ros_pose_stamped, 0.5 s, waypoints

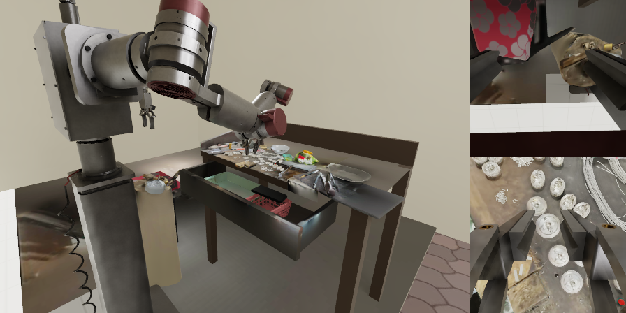R 568 -107 194, 27 45 -85, 86 -51 0, 27. L 323 466 259, 2 -1 -100, -1 -100 1, 82. Camera -225 -849 517, 65 70 -31, 73 -68 -1
right_pose: {position: {x: 0.5677, y: -0.1066, z: 0.1938}, orientation: {x: -0.835, y: -0.477, z: -0.238, w: 0.135}}
right_gripper: {position: 0.0268}
left_pose: {position: {x: 0.3229, y: 0.4660, z: 0.2587}, orientation: {x: 1.000, y: -0.004, z: 0.008, w: 0.005}}
left_gripper: {position: 0.0819}

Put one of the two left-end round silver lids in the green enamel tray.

right_pose: {position: {x: 0.4196, y: -0.0364, z: 0.1948}, orientation: {x: -0.835, y: -0.477, z: -0.237, w: 0.136}}
right_gripper: {position: 0.0239}
